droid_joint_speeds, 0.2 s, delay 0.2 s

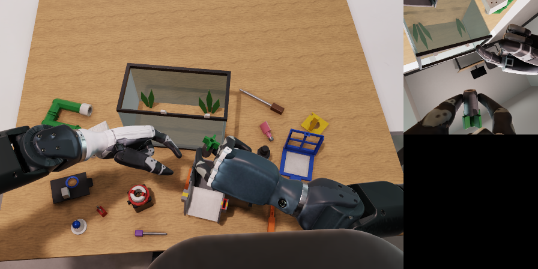R joints -65 -46 66 -44 -77 13 23, 377 14 304, 84 41 -35, -26 88 41, 15, tips 11 97 173, 12 135 181, -3 97 122, -22 100 124, -41 101 123. L joints -96 62 -105 -17 -78 9 -8, 374 71 250, -45 -77 -45, 89 -34 -32, 35, tips -10 93 176, -10 145 186, 4 98 123, 23 100 124, 41 103 123. Camera 109 34 886, 45 -2 -89, -5 -100 0

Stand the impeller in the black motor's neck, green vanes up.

[0.43, 0.24, -0.27, 0.13, -0.31, -0.43, -0.06, 1.00, 0.000, 0.000, 0.000, 0.000, 0.000, 0.000, 0.000, 0.000, 0.000, 0.000, 0.000, 0.000, 0.000, 0.000, 0.000, -0.18, -0.05, -0.33, 0.00, -0.09, -0.22, 0.05, 0.67, 0.000, 0.000, 0.000, 0.000, 0.000, 0.000, 0.000, 0.000, 0.000, 0.000, 0.000, 0.000, 0.000, 0.000, 0.000]
